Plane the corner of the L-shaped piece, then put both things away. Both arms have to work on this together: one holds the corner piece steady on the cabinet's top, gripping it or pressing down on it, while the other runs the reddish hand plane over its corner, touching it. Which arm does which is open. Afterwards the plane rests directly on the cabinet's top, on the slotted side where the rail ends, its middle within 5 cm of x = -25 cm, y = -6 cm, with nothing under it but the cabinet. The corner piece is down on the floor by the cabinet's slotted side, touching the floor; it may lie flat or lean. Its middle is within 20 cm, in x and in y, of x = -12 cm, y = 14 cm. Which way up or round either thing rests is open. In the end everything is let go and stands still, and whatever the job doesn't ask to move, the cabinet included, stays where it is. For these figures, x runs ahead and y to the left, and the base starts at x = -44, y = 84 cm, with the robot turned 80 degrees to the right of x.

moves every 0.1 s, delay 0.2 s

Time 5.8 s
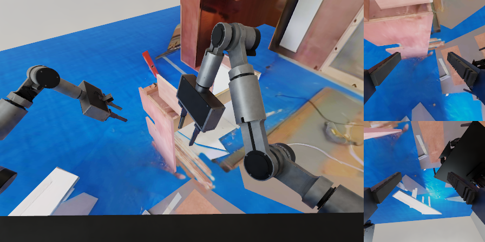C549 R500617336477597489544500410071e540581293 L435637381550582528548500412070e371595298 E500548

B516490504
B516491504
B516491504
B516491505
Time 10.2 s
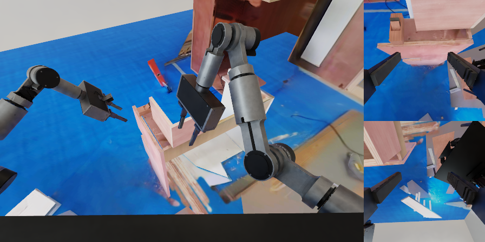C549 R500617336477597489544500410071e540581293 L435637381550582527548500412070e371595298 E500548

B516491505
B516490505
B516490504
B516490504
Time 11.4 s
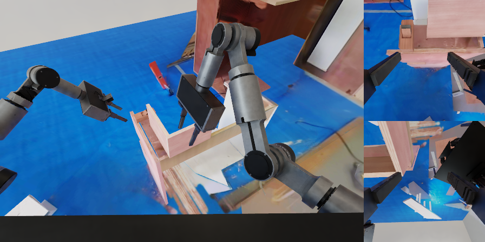C549 R500617336477597489544500410071e540581293 L435637381550582528548500412070e371595298 E500548

B516490505
B516491505
B516491505
B516491505
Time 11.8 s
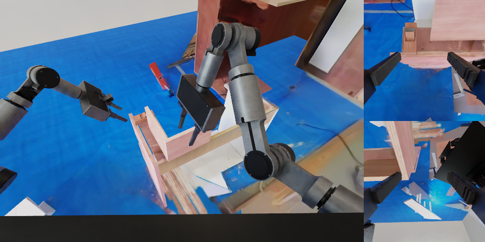C549 R500617336477597489544500410071e540581293 L435637381550582528548500412070e371595298 E500548

B516490504
B516490504
B516490504
B516491505
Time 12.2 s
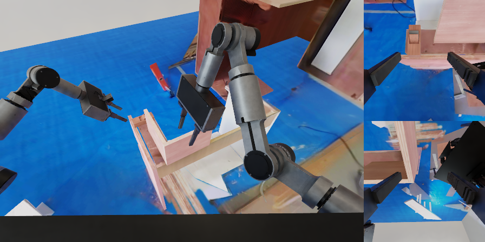C549 R500617336477597489544500410071e540581293 L435637381550582528548500412070e371595298 E500548

B516491505
B516491505
B516491505
B516490504
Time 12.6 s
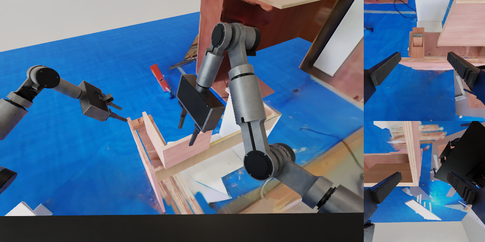C549 R500617336477597489544500410071e540581293 L435637381550582528548500412070e371595298 E500548

B516490504
B516490504
B516491505
B516491505
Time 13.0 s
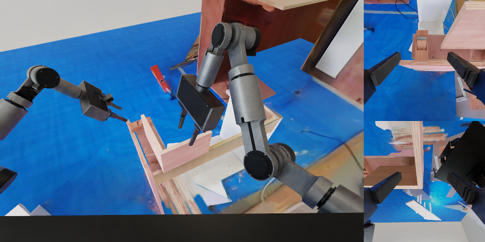C549 R500617336477597489544500410071e540581293 L435637381550582528548500412070e371595298 E500548

B511493503
B507495502
hold
hold
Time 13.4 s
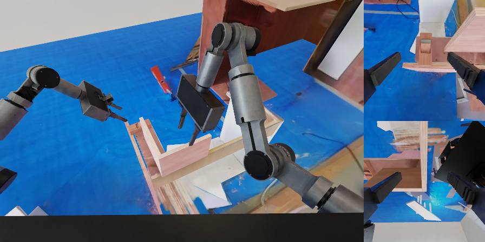C549 R500617336477597489544500410071e540581293 L435637381550582528548500412070e371595298 E500548

hold
hold
R499505500500500500470 L502505500500500500491
R497511499500500500470 L503511501500500500491
R497513498500499500480 L504513501
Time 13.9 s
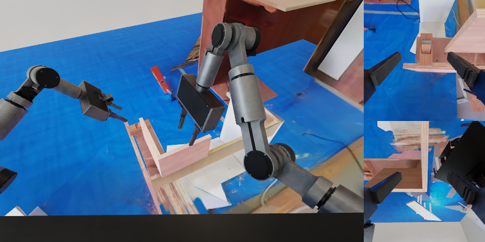C549 R500617336477597489544500410066e540581293 L435637381550582528548500412068e371595298 E500548

R498510498500499500493 L503510501
R497509499 L503510501
R497511498e506509501 L504512501500501499500
R497513498e507510501 L504513501
